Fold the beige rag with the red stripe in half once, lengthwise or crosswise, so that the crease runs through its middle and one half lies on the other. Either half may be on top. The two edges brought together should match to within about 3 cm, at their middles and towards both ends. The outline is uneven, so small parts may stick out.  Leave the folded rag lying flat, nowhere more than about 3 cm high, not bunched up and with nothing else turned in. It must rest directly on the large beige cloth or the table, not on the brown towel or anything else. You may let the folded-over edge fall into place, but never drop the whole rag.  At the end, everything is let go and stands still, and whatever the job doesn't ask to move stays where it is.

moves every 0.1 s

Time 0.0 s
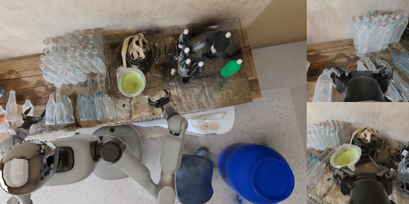C582 R501785309463560571588499547102e512748167 L302818288513555582599500484102e317773139

R497505496500501500494
R493510492501502500494
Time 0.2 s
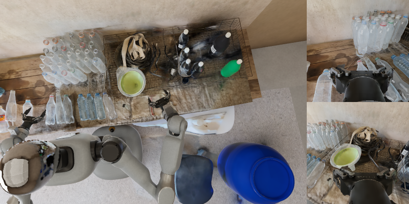C582 R501786308464560572589499546100e511748166 L302818288513555582599500484102e317773139

R486519485502504501484e480489477
R481525481503505501487e473486472
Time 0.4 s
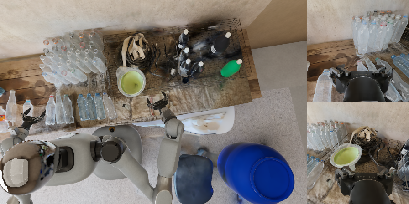C582 R498790306466557575590498543091e506747161 L302818288513555582599500484102e317773139

R475534473501505501477
R472537472502506502483
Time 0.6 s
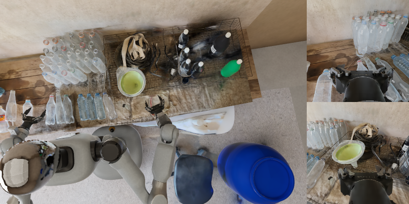C582 R494797301469556577592497539078e499746155 L302818288513555582599500484102e317773139

R470537473503507503478
R469538475503507503485
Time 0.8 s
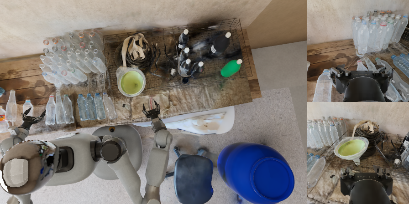C582 R489805296473554580594497534066e489746149 L302818288513555582599500484102e317773139

R468538478503507503483
R467539481503508503489
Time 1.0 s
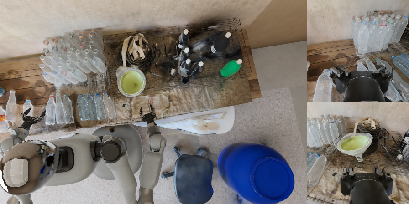C582 R485811292476553581595497531058e483747146 L302818288513555582599500484102e317773139

R466540485504508503487
R465539489504508503491e484499494
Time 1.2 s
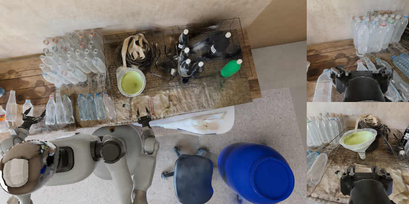C582 R477820289481549585597496523049e475748143 L302818288513555582599500484102e317773139

R466541492504508503489e496501499
R464544490503507503493
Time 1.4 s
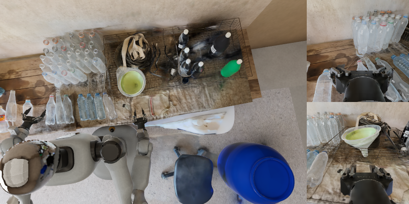C582 R471829288486546587598496518043e473749143 L302818288513555582599500484102e317773139

R468540493503507504493
R473535497503507503500e498519504
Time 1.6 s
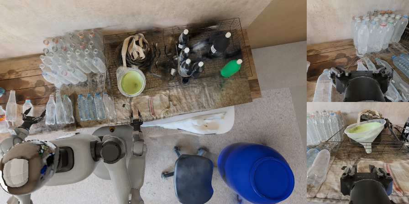C582 R466834286488545589599498515040e469752143 L302818288513555582599500484102e317773139

R480528499502505502500e512514507
R479524498501502502500
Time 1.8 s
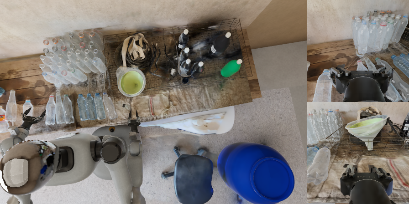C582 R461841286492543590600499510038e471756144 L302818288513555582599500484102e317773139

R487515499501502501500
R492510500e517505507
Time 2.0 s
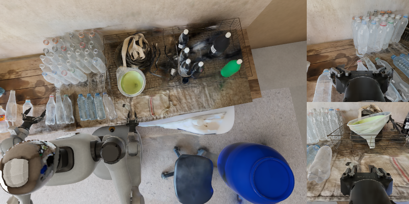C582 R459844286493542590600499508038e471758145 L302818288513555582599500484102e317773139

R497505500e522500507
R496502500
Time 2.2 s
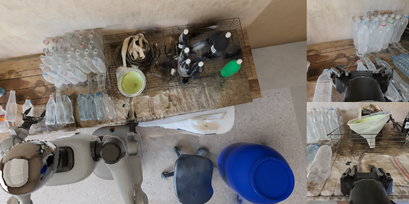C582 R459845286493542590600499508038e475758146 L302818288513555582599500484102e317773139

hold
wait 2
R500502502500501500500
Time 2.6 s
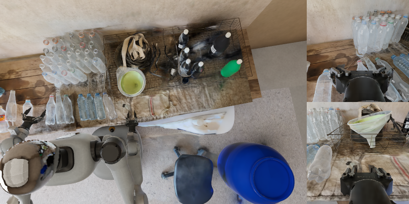C582 R459845286493542590600499508038e475758146 L302818288513555582599500484102e317773139

R499503503
R498504503e518503508
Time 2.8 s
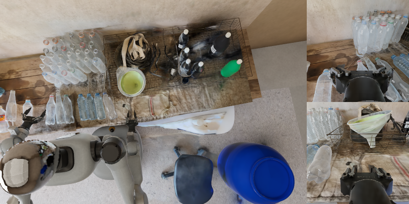C582 R459845287494542591600499507038e477759147 L302818288513555582599500484102e317773139

R499504503501501500500e523503510
R496504503
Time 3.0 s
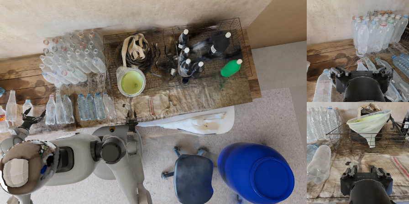C582 R458846287494541591600499507038e481759148 L302818288513555582599500484102e317773139

R497505503
R499504503
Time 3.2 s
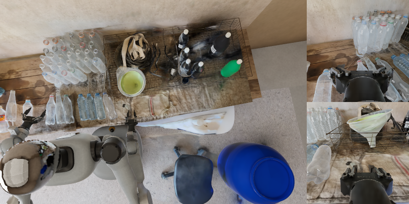C582 R458846288494541591600500507038e481760149 L302818288513555582599500484102e317773139

R499504503e511505507
R499504503500501500500e513504508
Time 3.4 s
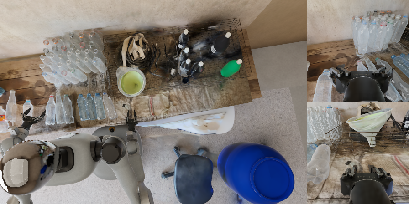C582 R458847288495541591600499506038e483761150 L302818288513555582599500484102e317773139

R498505502
R498505501
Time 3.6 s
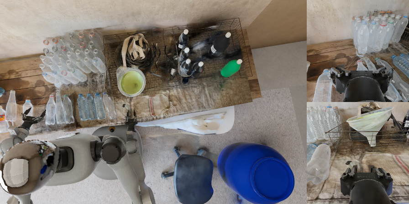C582 R458848289495541591600500506038e484762151 L302818288513555582599500484102e317773139

R500505501
R500505501
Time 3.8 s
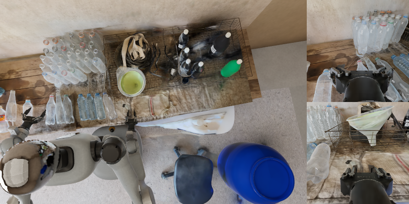C582 R458849289495541591600500506038e484763151 L302818288513555582599500484102e317773139

R500506500
R500505500e507503504
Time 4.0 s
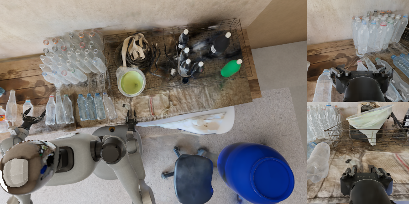C582 R458850289495541591600500506038e484763152 L302818288513555582599500484102e317773139

R500505500e507502505
R499505501
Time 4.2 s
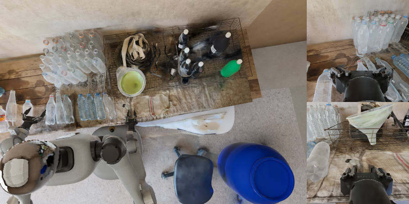C582 R458851289495541591600500506038e486764152 L302818288513555582599500484102e317773139

R500506500
R500507499
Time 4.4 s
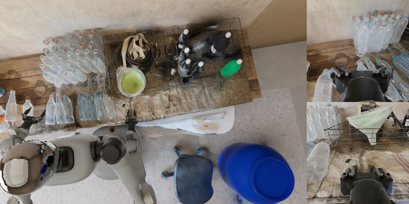C582 R457851289495540591600500506038e486764153 L302818288513555582599500484102e317773139

R500500500
R500500500500500500500
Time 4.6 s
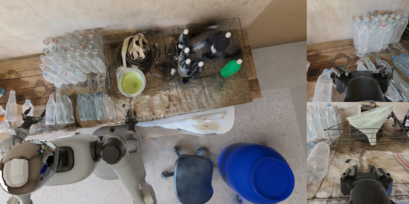C582 R457851290495540591600500506038e486765153 L302818288513555582599500484102e317773139

hold
hold
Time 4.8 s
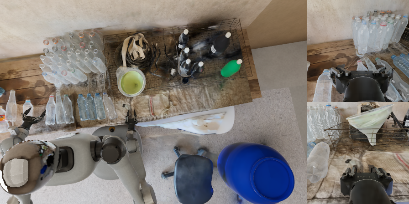C582 R458851290495540592600500506038e486764153 L302818288513555582599500484102e317773139

R500502499500500500463
R500502499500500500463
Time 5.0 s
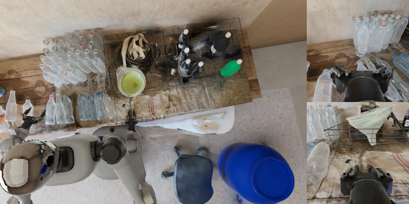C582 R458851290495540592600500506018e486765153 L302818288513555582599500484102e317773139

R500502499500500500473
R500501499499500500492
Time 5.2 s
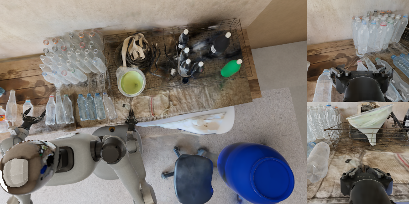C582 R458851290495540592600500506009e486765153 L302818288513555582599500484102e317773139

R500501500499500500492
R500500500500500500492
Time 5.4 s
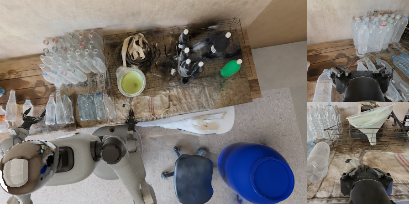C582 R457851290495540591600500506009e486765153 L302818288513555582599500484102e317773139

hold
hold
